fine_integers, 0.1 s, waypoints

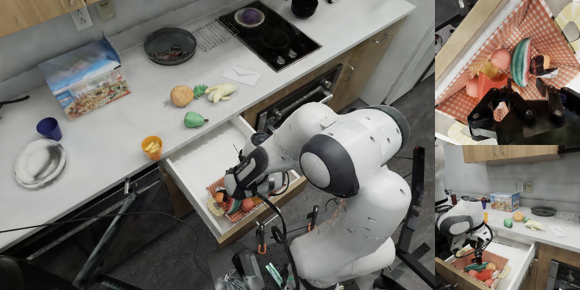R 379 105 134, 7 12 -99, 45 88 14, 55. Camera -86 351 1239, 51 -17 -84, -32 -95 0
37863,10452,13448,7208,30147,2119,5536

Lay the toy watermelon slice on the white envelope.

37320,10661,9883,7143,30199,2105,5581
